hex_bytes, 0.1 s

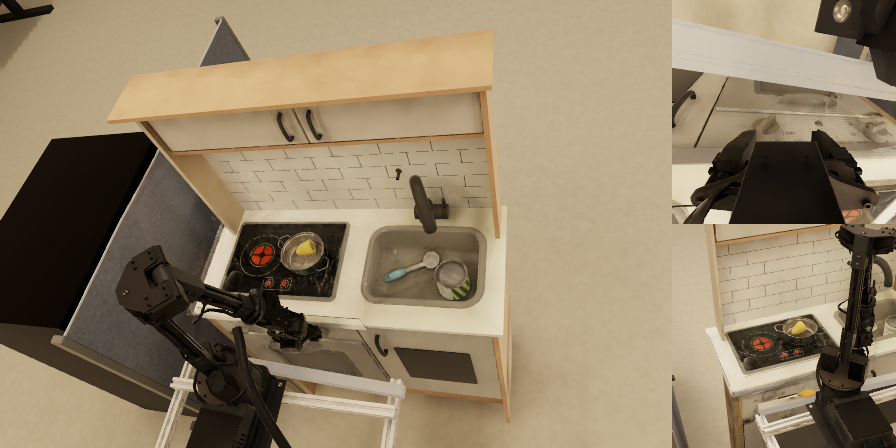R -357 903 401, -15 97 20, -99 -16 5, 51. Camera 916, -25 78 57, 95 30 0

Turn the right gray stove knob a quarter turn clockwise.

8017D885A80F7F480E000
